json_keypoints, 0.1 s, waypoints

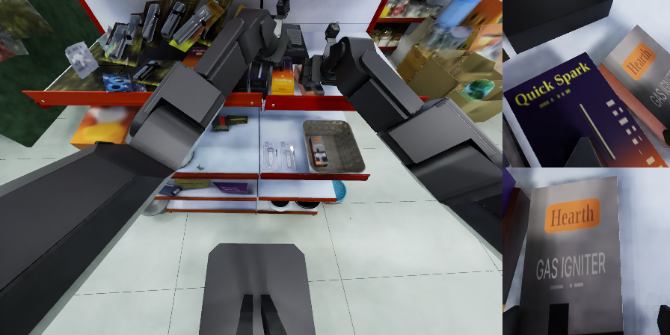R 728 -172 342, 64 15 -75, 10 -99 -10, 82. L 763 -61 378, 49 -50 -71, -61 -78 12, 0. Base. Camera 216 26 656, 50 1 -87, 1 -100 -1
{"right": {"points": [650.8, -189.1, 432.3, 722.5, -120.9, 347.3, 733.1, -222.2, 336.6]}, "left": {"points": [703.8, -1.5, 464.0, 757.0, -69.0, 379.7, 769.3, -53.4, 377.3]}, "base": [0.0, 0.0, 0.000]}

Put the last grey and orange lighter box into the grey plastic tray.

{"right": {"points": [638.4, -178.7, 423.0, 719.8, -122.3, 337.8, 725.3, -225.3, 337.3]}, "left": {"points": [704.1, -1.3, 464.4, 757.0, -68.9, 379.9, 769.3, -53.3, 377.5]}}
